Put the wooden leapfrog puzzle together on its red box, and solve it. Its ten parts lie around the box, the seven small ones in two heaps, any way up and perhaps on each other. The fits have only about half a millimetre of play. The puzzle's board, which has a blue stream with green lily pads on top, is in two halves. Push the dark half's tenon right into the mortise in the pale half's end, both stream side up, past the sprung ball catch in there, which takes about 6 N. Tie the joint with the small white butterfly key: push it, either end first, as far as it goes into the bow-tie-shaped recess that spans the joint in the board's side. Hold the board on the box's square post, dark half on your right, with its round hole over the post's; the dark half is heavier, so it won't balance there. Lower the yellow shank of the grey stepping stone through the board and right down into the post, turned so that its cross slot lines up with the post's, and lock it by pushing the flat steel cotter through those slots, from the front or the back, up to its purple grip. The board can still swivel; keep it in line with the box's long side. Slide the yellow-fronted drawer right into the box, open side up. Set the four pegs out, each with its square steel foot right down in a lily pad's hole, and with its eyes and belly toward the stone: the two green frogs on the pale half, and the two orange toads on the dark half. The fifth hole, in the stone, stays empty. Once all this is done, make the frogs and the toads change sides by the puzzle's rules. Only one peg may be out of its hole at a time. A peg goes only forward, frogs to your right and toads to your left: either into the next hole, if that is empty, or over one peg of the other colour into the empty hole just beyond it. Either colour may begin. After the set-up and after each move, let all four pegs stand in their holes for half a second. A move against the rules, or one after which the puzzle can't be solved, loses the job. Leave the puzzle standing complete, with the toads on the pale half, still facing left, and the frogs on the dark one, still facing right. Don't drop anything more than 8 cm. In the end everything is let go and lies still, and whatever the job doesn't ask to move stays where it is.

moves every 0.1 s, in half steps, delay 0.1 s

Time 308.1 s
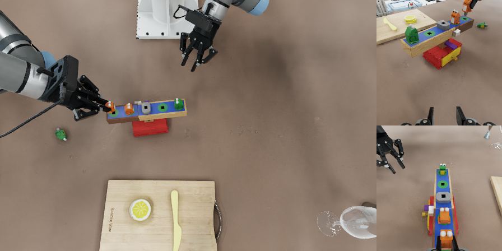C567 R450666331566574508512500401018 L506681378461573444417500556038

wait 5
R500504500
R500504500
R500506502
R500506502
R500508502
R500510502
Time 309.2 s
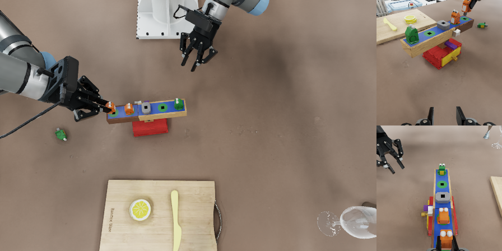C567 R450666331566574507512499401018 L506681378461573444417500556038

R500510502
R500510502
R500508502
R500506502
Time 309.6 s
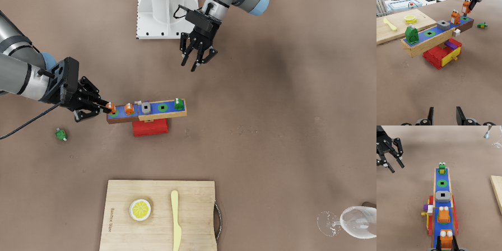C567 R449667331566575507512499401018 L506681378461573444417500556038

R500506502
R500504502
R500506502
R500504502
